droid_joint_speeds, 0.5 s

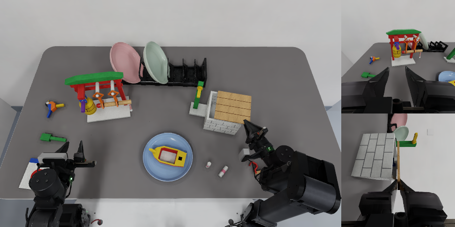R joints -23 97 10 84 -48 -93, 344 -307 118, 91 40 -9, 8 3 100, 6. L joints 0 13 22 -28 1 -1, 229 301 190, 94 1 -34, 1 -100 0, 40. Camera -3 -9 880, 45 -1 -89, 0 -100 1

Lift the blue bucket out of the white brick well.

[0.00, -0.42, 0.11, -0.53, 0.00, 0.03, 1.00, 0.00, 0.00, 0.00, 0.00, 0.00, 0.00, 0.54]
